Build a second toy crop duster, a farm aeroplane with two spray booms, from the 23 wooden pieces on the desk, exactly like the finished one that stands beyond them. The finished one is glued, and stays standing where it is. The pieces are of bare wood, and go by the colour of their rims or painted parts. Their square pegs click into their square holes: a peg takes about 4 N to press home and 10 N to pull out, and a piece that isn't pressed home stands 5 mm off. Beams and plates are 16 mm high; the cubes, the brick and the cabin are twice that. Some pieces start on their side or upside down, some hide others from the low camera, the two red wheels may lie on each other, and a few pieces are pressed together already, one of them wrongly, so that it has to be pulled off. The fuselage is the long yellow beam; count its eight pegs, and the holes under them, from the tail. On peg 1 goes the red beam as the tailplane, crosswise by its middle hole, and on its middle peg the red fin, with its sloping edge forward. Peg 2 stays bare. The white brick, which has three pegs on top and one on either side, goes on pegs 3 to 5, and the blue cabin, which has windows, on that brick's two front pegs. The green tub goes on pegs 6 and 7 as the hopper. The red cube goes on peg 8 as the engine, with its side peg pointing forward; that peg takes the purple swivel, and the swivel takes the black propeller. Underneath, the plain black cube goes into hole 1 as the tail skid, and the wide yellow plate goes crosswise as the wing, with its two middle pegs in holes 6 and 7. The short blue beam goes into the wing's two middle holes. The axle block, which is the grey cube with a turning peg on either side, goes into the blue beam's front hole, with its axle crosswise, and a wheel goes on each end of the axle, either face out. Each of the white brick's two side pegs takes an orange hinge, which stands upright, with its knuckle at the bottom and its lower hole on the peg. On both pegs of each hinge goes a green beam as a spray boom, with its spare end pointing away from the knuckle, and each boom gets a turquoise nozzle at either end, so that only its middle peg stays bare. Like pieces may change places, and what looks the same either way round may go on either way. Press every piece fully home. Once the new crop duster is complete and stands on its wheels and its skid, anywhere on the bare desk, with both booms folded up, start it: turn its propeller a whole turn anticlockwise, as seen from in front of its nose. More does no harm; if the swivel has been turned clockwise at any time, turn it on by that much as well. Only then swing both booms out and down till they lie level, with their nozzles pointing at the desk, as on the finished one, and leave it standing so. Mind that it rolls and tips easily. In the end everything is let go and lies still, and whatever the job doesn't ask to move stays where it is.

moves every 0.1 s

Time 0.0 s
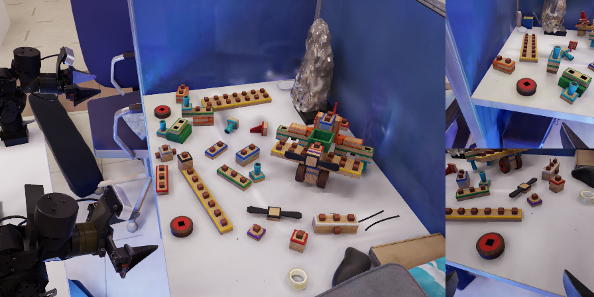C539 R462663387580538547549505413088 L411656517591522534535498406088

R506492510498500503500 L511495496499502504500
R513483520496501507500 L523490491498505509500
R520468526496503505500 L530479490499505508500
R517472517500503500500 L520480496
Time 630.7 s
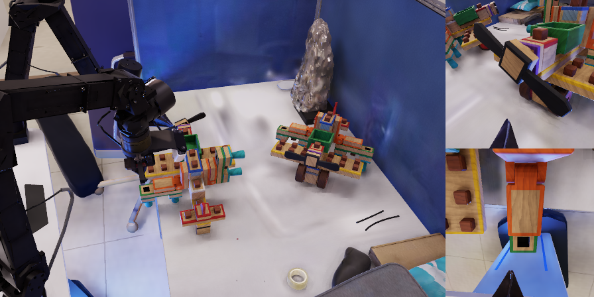C539 R454660424496598520522520404000 L467667479578523442438513422000

R497497497
R498498498
R499498499
R499498500
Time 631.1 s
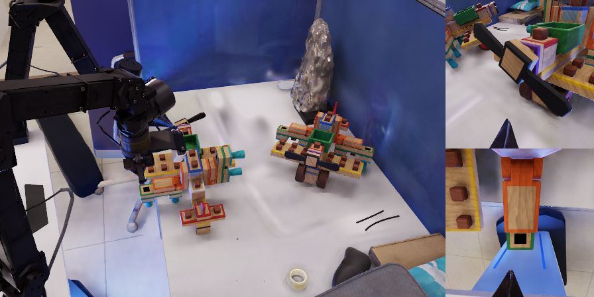C539 R454660423496598519522520404000 L467667479578523442438513422000

hold
hold
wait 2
R507480500500500499500
R513460500501501498500
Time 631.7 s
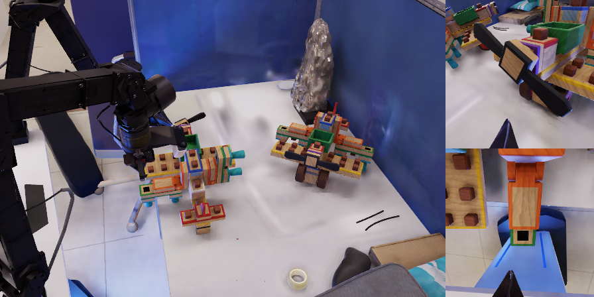C539 R454657424496598520522520405000 L467667479578523442438513422000

R522453499501501496500
R526459496499501496500
R532474496498501495500
R535487496498501494500
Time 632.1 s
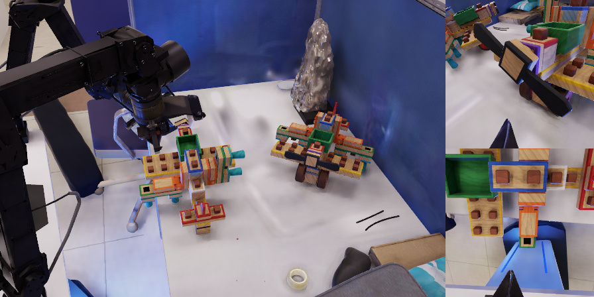C539 R466639424504597523521522405000 L467667479578523442438513422000

R534494497499501494500
R536498498500501493500
R537501499500501493500
R536504501500501493500
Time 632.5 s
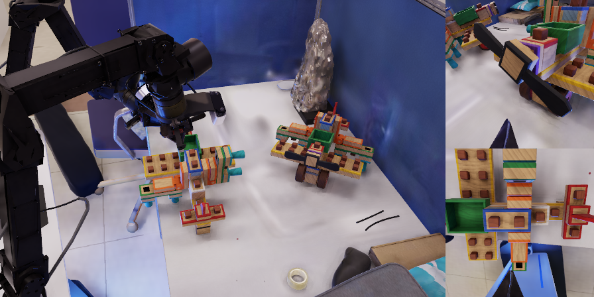C539 R479638423511597523521521404000 L467667479578523442438513422000

R525503502501501495500
R520504502501500495500
R520506501501500496500
R520508501500501496500
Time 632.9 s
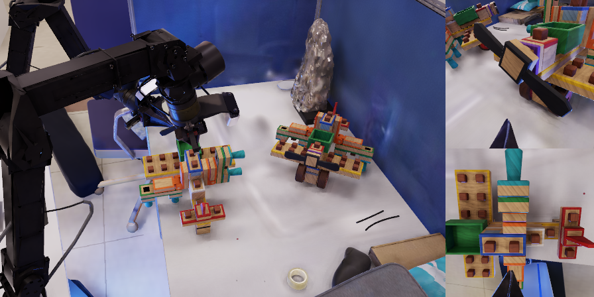C539 R486640423515596524521521405000 L467667479578523442438513422000

R517507501500501496500
R514505502500501496500
R512505502
R511506500
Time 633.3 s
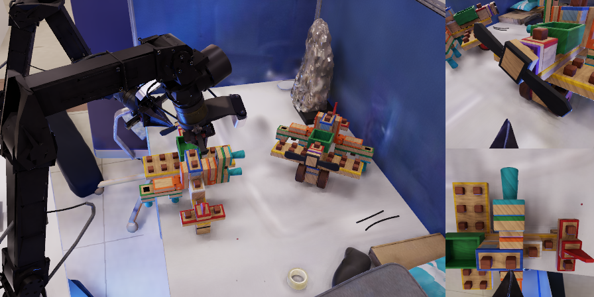C539 R490641424518595524521521404000 L467667479578523442438513422000

R512505500500500498500
R512504501501500497500
R510503502501500497500
R506503501
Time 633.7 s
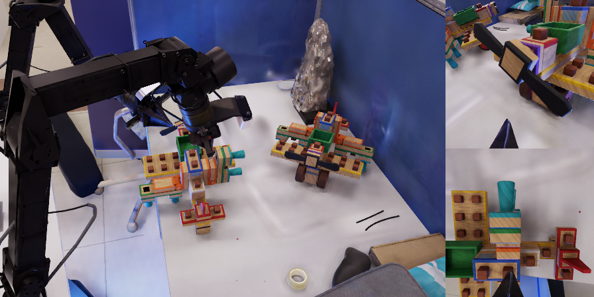C539 R493642423520595525521521405000 L467667479578523442438513422000

R504503501
R503503501
R503503501
R503503501
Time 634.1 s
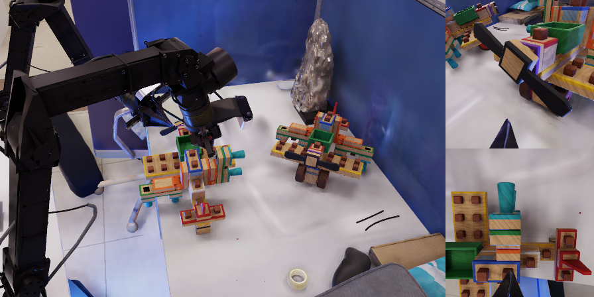C539 R493642424520595525522521405000 L467667479578523442438513422000

R502502500
R501502499
hold
hold
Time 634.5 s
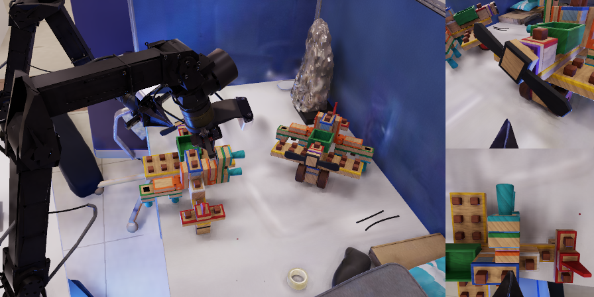C539 R494643424521595525522521405000 L467667479578523442438513422000

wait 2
R500512502
R500523504
R502523505
R505515506
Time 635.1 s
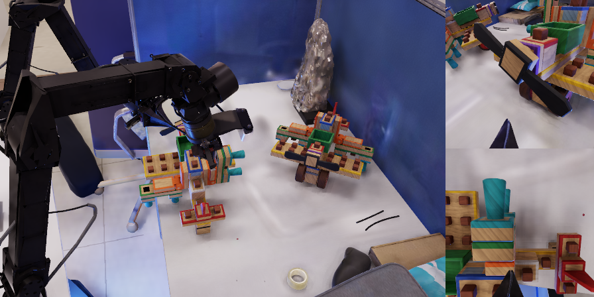C539 R494650424520595524522520404000 L467667479578523442438513422000

R510507506
R514504505
R517501506
R518501505
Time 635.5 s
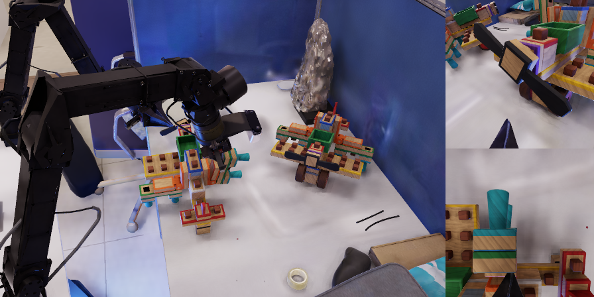C539 R499652426521595525521520404000 L467667479578523442438513422000

R518504506
R517506506
R516508506
R515508506
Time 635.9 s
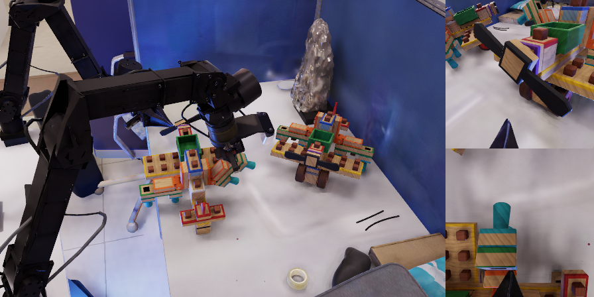C539 R506655428521595525521520404000 L467667479578523442438513422000

R513510507
R512511507
R511513507
R511514507
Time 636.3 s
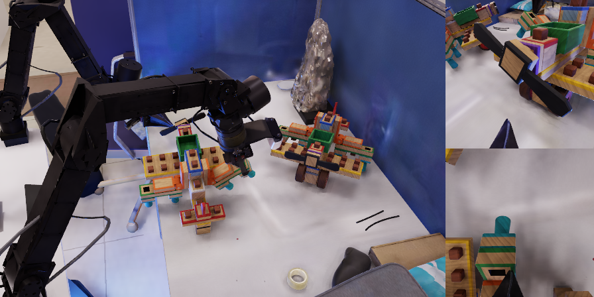C539 R510660430520595524521520404000 L467667479578523442438513422000

R510515507
R509515508
R505509506
R503508505
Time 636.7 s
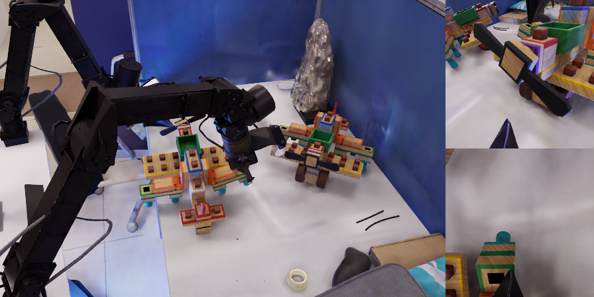C539 R513666432520595524521520404000 L467667479578523442438513422000

R502508505
R501511504
R501508503
R500507503
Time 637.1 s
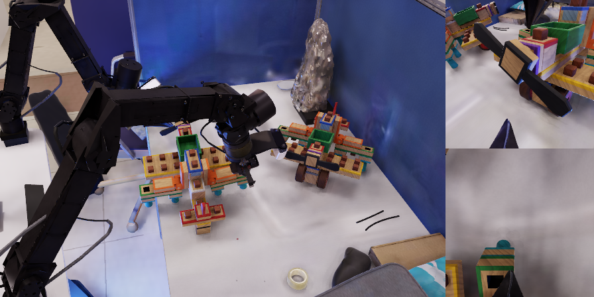C539 R513669432521595524521520404000 L467667479578523442438513422000

R499507503
R499506503
R498507504
R498507504
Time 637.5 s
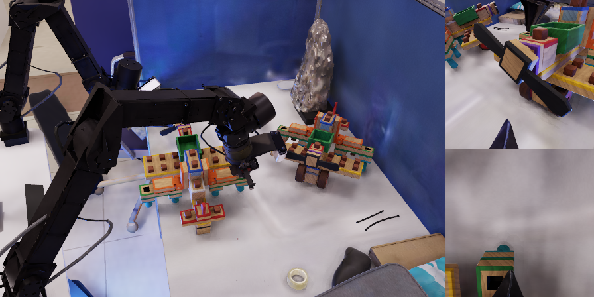C539 R514671432521595525522520404000 L467667479578523442438513422000

R498506504
R499504503
R499502502
R499502502
R498501502
R498501502
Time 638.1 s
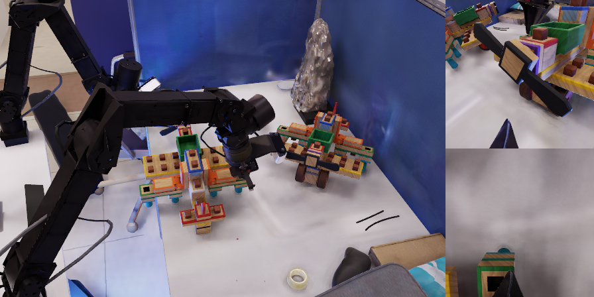C539 R513672433521595525522520404000 L467667479578523442438513422000

R498501502
R499501502
R499501501
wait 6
R499497500
R499495500
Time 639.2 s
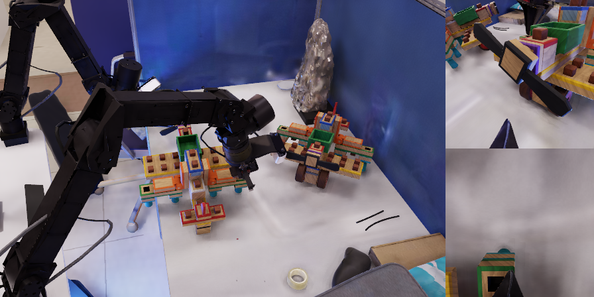C539 R513672433521595525521520404000 L467667479578523442438513422000

R499490499
R500485497
R501472493
R504460489
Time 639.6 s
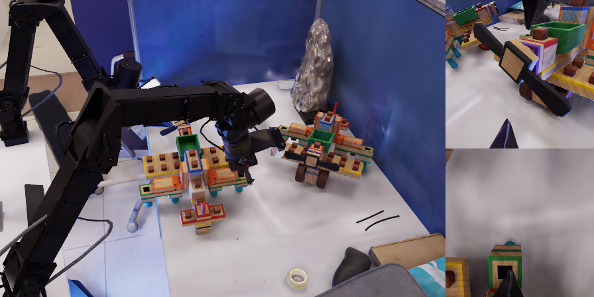C539 R513666434519595526522521405000 L467667479578523442438513422000

R504468490
R502483491
R501495493
R502496495
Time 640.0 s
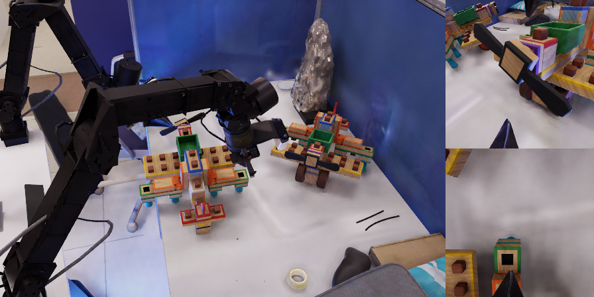C539 R513661432519595526521521405000 L467667479578523442438513422000

R502495495
R502495495
R502496496
R502497497
R502498498
